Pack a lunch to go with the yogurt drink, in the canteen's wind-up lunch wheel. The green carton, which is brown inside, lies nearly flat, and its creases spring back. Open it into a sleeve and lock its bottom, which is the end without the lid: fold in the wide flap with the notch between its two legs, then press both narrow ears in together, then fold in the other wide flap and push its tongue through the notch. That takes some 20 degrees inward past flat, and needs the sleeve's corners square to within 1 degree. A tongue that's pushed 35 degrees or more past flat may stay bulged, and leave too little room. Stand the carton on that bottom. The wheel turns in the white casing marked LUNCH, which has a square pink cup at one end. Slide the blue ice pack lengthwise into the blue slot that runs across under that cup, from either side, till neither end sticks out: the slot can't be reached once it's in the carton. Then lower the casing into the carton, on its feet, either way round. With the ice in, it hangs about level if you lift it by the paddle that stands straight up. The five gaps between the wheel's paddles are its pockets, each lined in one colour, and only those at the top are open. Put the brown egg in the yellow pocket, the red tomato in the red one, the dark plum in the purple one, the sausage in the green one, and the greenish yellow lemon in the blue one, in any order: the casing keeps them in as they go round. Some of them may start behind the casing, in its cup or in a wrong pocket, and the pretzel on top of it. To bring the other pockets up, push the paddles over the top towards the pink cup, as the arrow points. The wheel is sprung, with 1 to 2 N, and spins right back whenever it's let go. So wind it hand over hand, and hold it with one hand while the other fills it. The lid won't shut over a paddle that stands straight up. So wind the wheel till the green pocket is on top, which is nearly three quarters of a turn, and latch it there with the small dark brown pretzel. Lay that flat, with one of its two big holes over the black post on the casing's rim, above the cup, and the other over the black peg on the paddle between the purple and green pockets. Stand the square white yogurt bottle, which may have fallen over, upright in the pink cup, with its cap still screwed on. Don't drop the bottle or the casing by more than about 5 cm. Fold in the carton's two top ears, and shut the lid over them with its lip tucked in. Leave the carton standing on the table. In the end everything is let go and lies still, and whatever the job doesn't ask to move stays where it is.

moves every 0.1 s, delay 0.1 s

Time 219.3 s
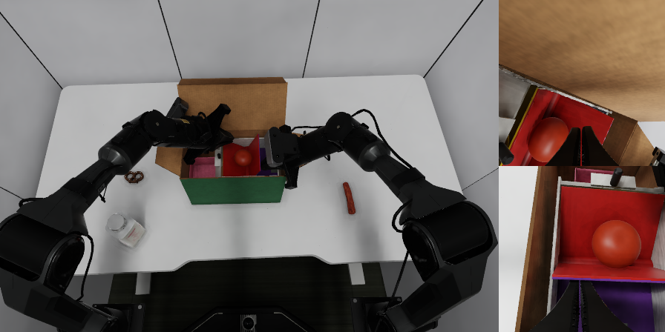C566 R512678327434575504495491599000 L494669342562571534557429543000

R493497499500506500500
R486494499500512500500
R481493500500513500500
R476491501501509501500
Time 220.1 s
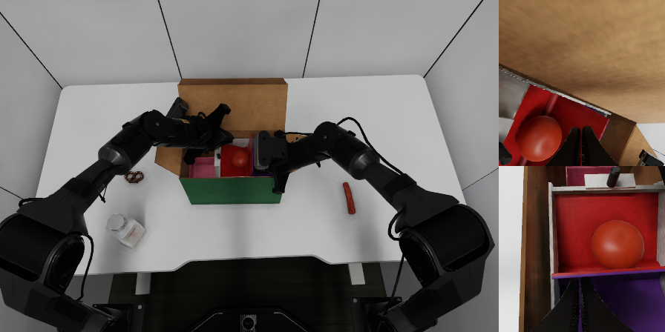C566 R506680326438578509506493600000 L494669342562570535557429542000

R475486504503502507500 L528503502
R479484504503501507500 L531505503
R483483503503501506500 L524510503
R484482503503501505500 L518514503
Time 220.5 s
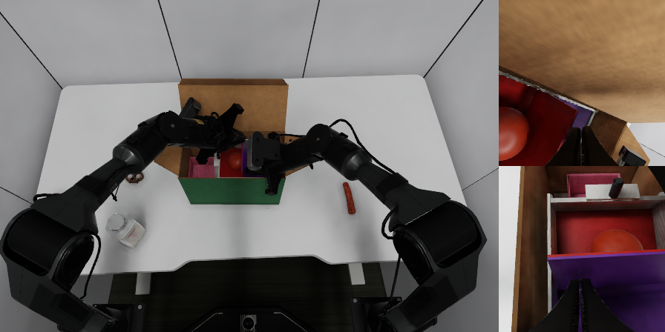C566 R504681326436576509507495600000 L503670342563570535556429543000

R485482504504501505500 L514516503
R485482504504501505500 L513517502
R486482503504501505500 L497515502502499507500
R486482503503501505500 L482514501504497513500
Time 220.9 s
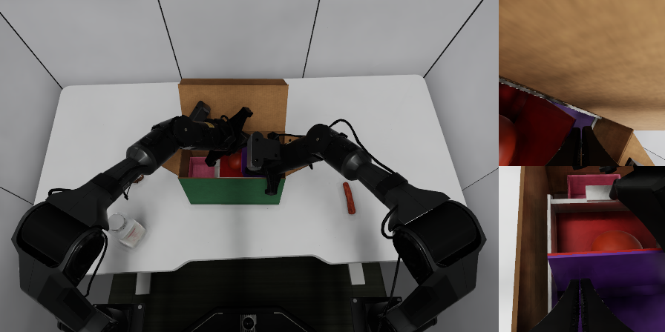C566 R504681326436576509507494600000 L505673343561570536557429542000

R496472503503501504500 L475516500504497517500
R507461502503501504500 L473518500503497518500
R511458501504501504500 L479516499502497515500
R515463502505499499500 L481516498501497515500
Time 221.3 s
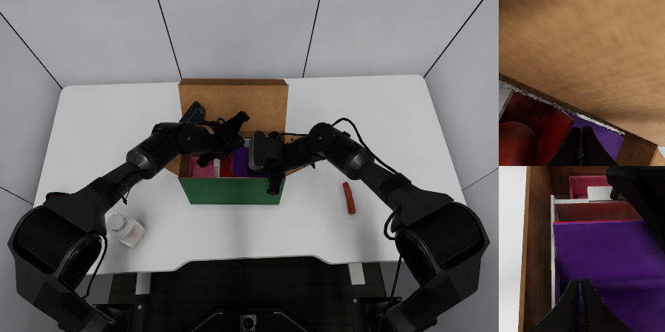C566 R506678325435576507507496600000 L498677344548578541567438541000

R518472505506498494500 L482516498500498517500
R521479506506498489500 L487512498500499513500
R523484506506497486500 L490510497498499509500
R525489506506497484500 L491510498497499506500
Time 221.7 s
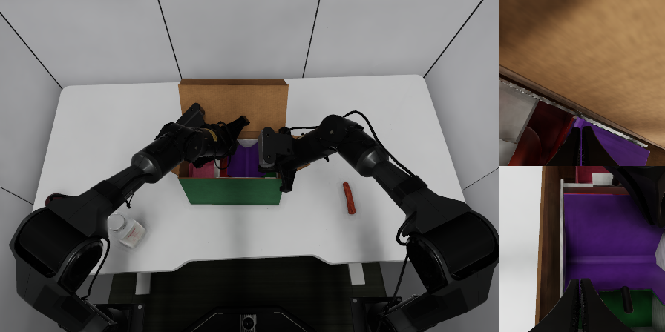C566 R513674324444583506502494600000 L496678343539581544572443539000

R527493506506497483500 L490510498497499504500
R512497508505498489500 L491510498497499504500
R498500509505500496500 L493508499498499503500
R495500508504500499500 L493508499498499503500
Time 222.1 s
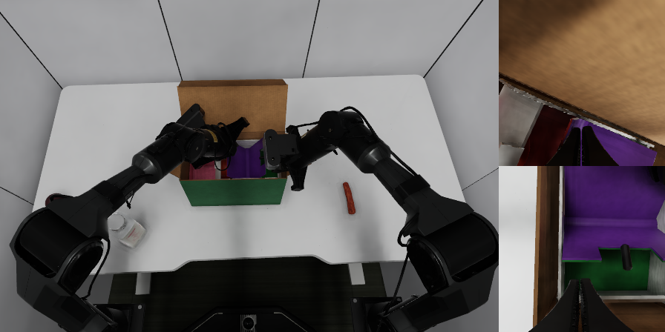C566 R519676324457590506497492600000 L495679343538582543573445540000

R493505508504501500500 L494508499498499503500
R491509508503501500500 L494508499498499503500
R491512508503501500500 L494508499498499503500
R493509507503501500500 L494507499498500503500
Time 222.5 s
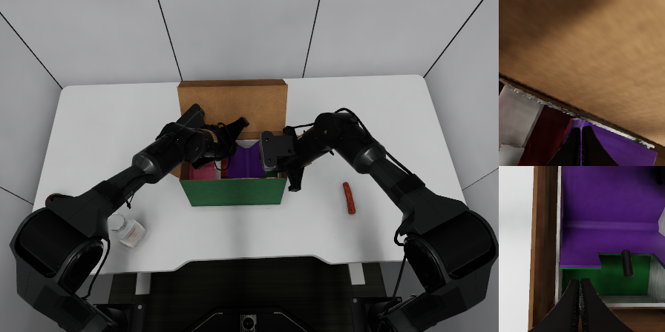C566 R517678325457590506496491600000 L495679343537582543573445541000

R493503506502500507500 L494507499498500503500
R491500505501499512500 L494508499498500503500
R492499505500498514500 L494507499498500503500
R491498505500498515500 L494507499498500503500
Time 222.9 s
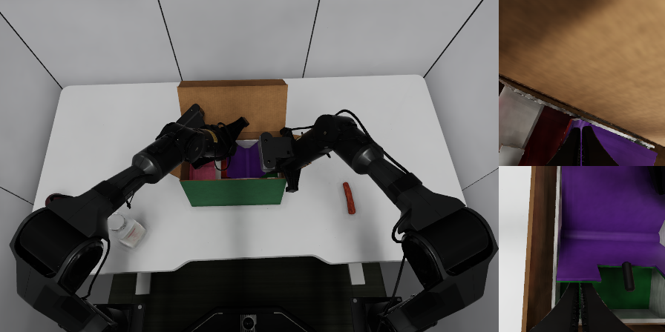C566 R515679325448586505495492600000 L495679343537582543573445541000

R490497505500498517500 L494507499498500503500
R490497505500498515500 L496507499498500503500
R493498506501499510500 L497506499
R495499506502500505500 L497505500
